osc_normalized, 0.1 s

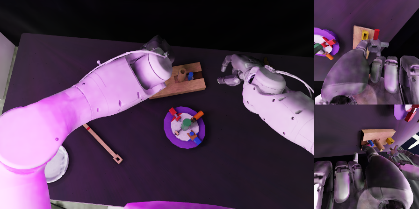R 592 -130 97, 1 35 -94, -95 31 10, 25, tips -46 -78 198, -43 -111 198, -24 -78 97, -4 -79 90, 16 -86 80. L 585 101 132, 8 36 -93, 96 -27 -2, 35, tips -45 79 195, -45 125 196, -24 82 99, -5 83 92, 16 87 82. Camera 238 50 953, 26 3 -97, 11 -99 0

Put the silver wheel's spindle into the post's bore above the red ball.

[0.000, 0.000, 0.000, 0.000, 0.000, 0.000, 0.44, 0.000, 0.000, 0.000, 0.000, 0.000, 0.000, 0.000, 0.000, 0.000, 0.000, 0.000, 0.000, 0.000, 0.000, 0.000, 0.001, -0.012, 0.003, -0.011, 0.002, -0.003, 1.00, 0.000, 0.000, 0.000, 0.000, 0.000, 0.000, 0.000, 0.000, 0.000, 0.000, 0.000, 0.000, 0.000, 0.000, 0.000]
